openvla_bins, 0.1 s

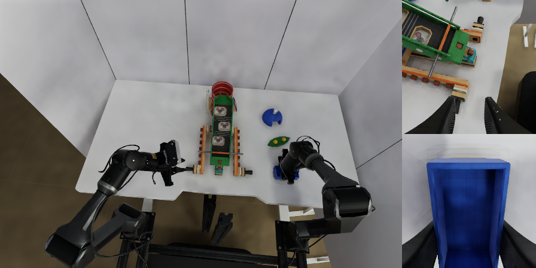R 346 163 1016, 0 50 87, -1 87 -50, 52. L -67 110 840, 65 17 74, 18 91 -37, 26. Camera 993, 1 -49 -87

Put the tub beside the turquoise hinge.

122 115 125 144 124 113 29 128 128 128 127 128 124 68
